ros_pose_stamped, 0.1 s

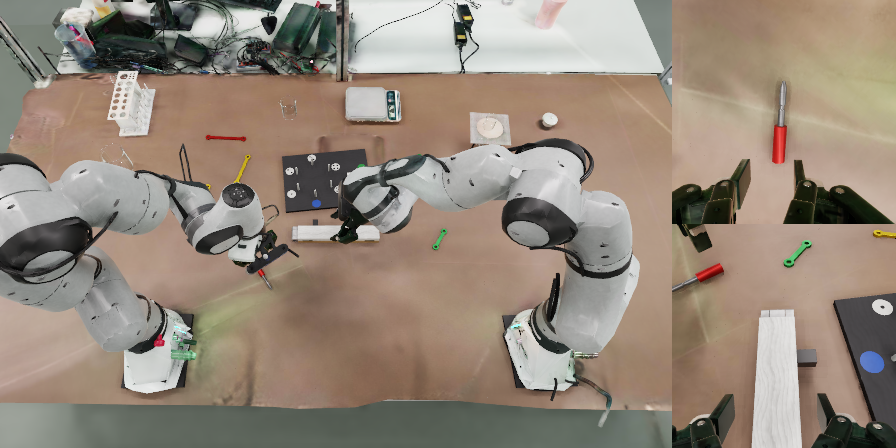R 311 39 59, 0 61 -79, 100 0 -1, 72. L 202 258 78, -2 5 -100, -62 78 6, 40. Camera -300 28 1286, 45 0 -89, 0 -100 0
right_pose: {position: {x: 0.3112, y: 0.0390, z: 0.0591}, orientation: {x: -0.670, y: -0.667, z: -0.228, w: 0.232}}
right_gripper: {position: 0.0719}
left_pose: {position: {x: 0.2019, y: 0.2583, z: 0.0779}, orientation: {x: 0.328, y: -0.944, z: -0.029, w: 0.001}}
left_gripper: {position: 0.0397}

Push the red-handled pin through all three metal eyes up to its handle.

right_pose: {position: {x: 0.3095, y: 0.0384, z: 0.0611}, orientation: {x: -0.670, y: -0.667, z: -0.229, w: 0.232}}
right_gripper: {position: 0.0716}
left_pose: {position: {x: 0.1976, y: 0.2616, z: 0.0701}, orientation: {x: 0.303, y: -0.953, z: -0.004, w: 0.001}}
left_gripper: {position: 0.0400}
